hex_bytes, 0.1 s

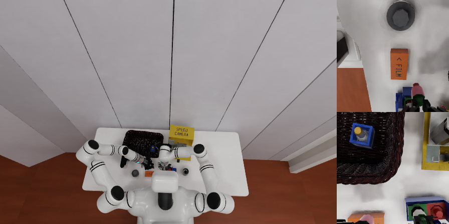R -10 1355 354, 0 100 -1, 100 0 -6, 12. L -102 1324 363, 49 87 -3, 5 1 100, 12. Camera 1435, 1 85 52, 100 -1 0

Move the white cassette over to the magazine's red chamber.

84A86D7B180A8007F6FFF7867FE8697FC8087EFFFF
